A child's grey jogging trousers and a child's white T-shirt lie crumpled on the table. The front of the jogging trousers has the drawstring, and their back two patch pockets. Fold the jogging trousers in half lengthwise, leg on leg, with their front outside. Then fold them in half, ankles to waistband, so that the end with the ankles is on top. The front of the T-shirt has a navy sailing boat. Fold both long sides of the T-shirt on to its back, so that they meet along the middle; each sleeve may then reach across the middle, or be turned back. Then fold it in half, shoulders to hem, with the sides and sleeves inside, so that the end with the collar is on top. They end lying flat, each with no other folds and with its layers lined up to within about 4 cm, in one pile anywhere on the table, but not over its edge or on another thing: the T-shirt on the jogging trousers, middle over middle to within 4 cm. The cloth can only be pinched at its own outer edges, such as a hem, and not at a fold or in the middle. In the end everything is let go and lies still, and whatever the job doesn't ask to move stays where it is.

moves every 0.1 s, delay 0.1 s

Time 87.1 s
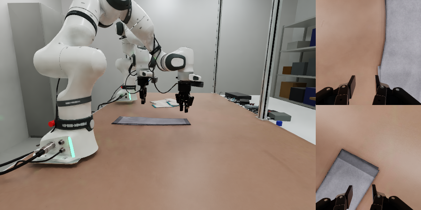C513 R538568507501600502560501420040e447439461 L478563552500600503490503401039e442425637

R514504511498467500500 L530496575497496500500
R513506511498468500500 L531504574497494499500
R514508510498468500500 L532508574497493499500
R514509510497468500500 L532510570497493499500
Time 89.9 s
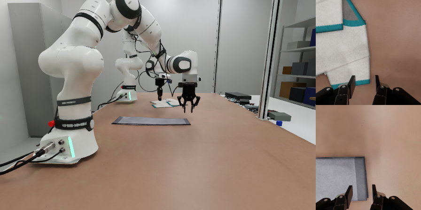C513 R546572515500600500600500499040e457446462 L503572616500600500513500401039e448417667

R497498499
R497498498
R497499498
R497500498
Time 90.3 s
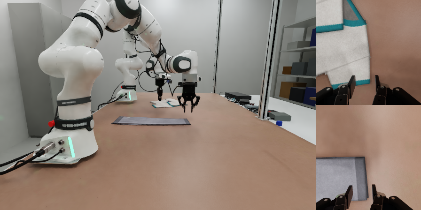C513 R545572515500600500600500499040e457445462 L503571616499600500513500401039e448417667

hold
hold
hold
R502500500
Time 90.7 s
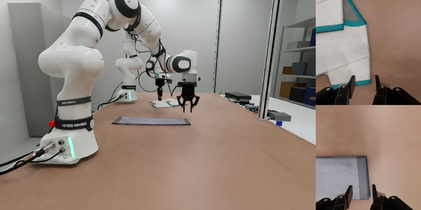C513 R544572514500600500600500498040e456445462 L504572616499600501513501401039e448417666

R503500500
R503500500
R503500500
R503500501
R503506500
R503513500499499500500
R503521499499498500500
R504527500
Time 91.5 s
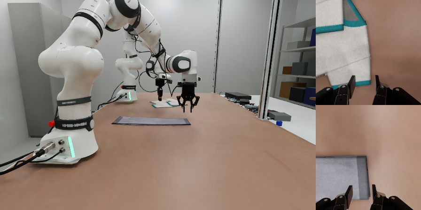C513 R544572514500600500600500499040e457445462 L504572616500600501513501401039e448417666

R505530501500498500500
R505529502
R505525503501498501500
R505518504
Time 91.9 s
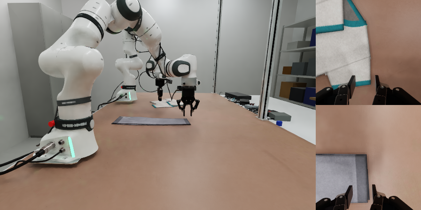C513 R545579513501600498600499502040e458448464 L504572616500600501513501401039e448417666

R505515506
R505514507
R505516508
R505518508502500501500
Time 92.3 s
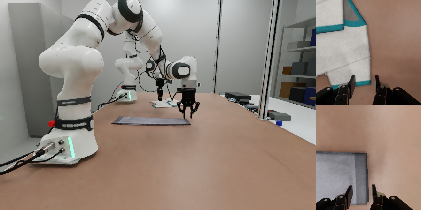C513 R545581512501600498600500503040e459449464 L504572616500600501513501401039e448417666

R505517508
R505514508
R506511509
R506509509503501501500
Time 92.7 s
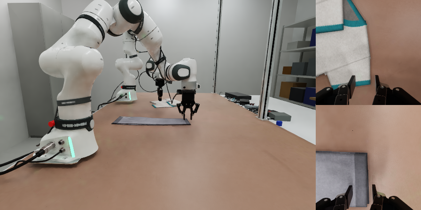C513 R545583512501600497600499504040e459450465 L504572616500600501513501401039e448417666

R505509509503501501500
R505509509503501501500
R504508507
R504507505501501501460
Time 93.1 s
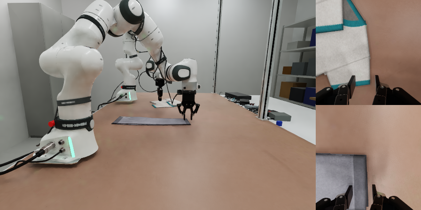C513 R545584513500600499600500504040e460451465 L504572616500600501513501401039e448417666

R502504503501500500460
R500501502500500500461
R499498501500500500475
R498498499500500500488
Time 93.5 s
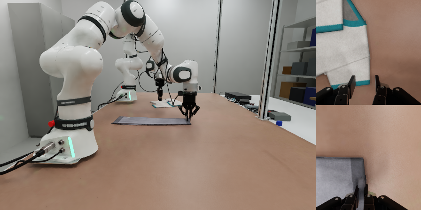C513 R547585514500600500600500503012e461452466 L504572616500600501513501401039e448417666

R498499499500500500488
R498499498500500500488
R498499498
R498499498
R498499498
R498499498
R498499498
R498499499
R498498499
R498498499
R498498499
R498498499
R498498499
R498498500
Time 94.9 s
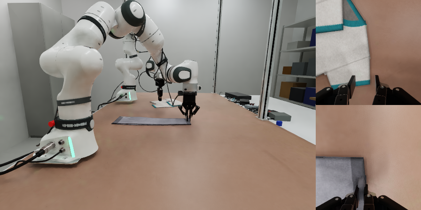C513 R546585514500600500600500503012e461452466 L504572616500600501513501401039e448417666

hold
hold
hold
hold
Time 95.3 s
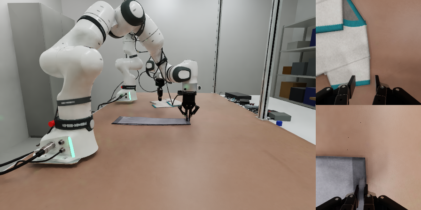C513 R546585514500600500600500504012e461452465 L504572616500600501513501401039e448417666

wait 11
R502497499
R502493498
R504474493500502500490
R505455488500503500490
R507436477499506501490
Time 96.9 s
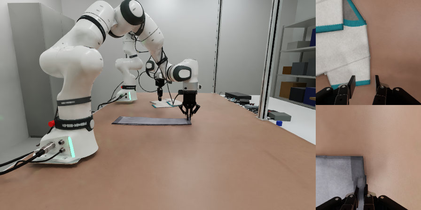C513 R548581513501600501600499502012e460449463 L504572616500600501513501401039e448417666

R507425468499508501490
R509423458498511501490
R510427452498512501490
R510436449498513501490
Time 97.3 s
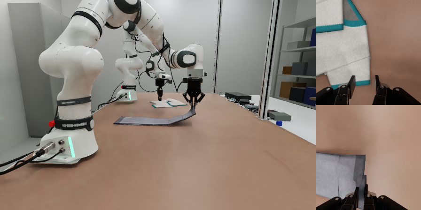C513 R553559504500600502600500494012e457440456 L504572616500600500513501401039e448417666

R510444449498514501490
R511449445498515500490
R511450441497517500490
R512456433497519500490
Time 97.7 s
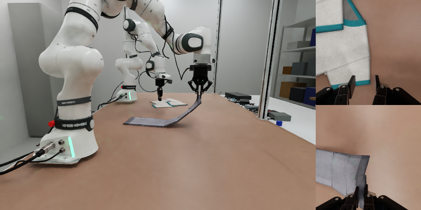C513 R557542488500600502598500480012e454432446 L504572616500600500513500401039e448417666

R511460427498520501490
R509472422498521501490
R507482418498522500490
R501490418497523500490
